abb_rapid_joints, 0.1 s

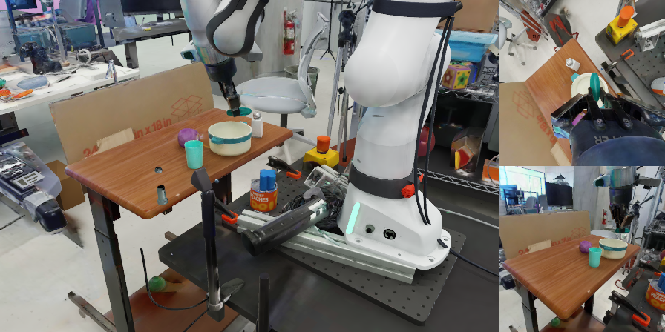R joints -2 -1 2 -145 -34 140 -29, 452 -65 128, 1 -37 -93, -83 51 -22, 22. Camera -257 693 509, 58 -67 -47, -75 -66 0
MoveAbsJ [-2.1,-1.2,1.8,-144.8,-34.4,139.5,-29.4], vmax, fine, tool0;
g_MoveTo 22.5;

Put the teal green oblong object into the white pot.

MoveAbsJ [-2.4,5.1,1.4,-138.4,-35.3,138.1,-31.4], vmax, fine, tool0;
g_MoveTo 0.0;
